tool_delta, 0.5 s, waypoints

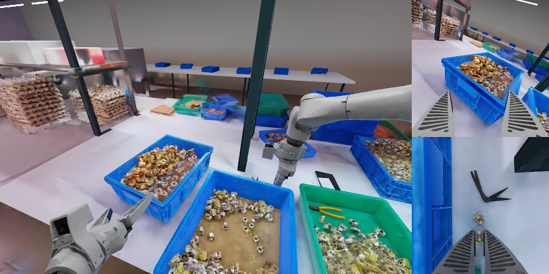R 302 555 517, -6 100 3, 39 -1 92, 19. L -233 430 332, 0 38 92, 94 -32 13, 119. Base. Camera 594, 0 50 87, 100 0 0

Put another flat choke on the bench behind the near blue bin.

R500500512500500500488 L500500500 B500500500
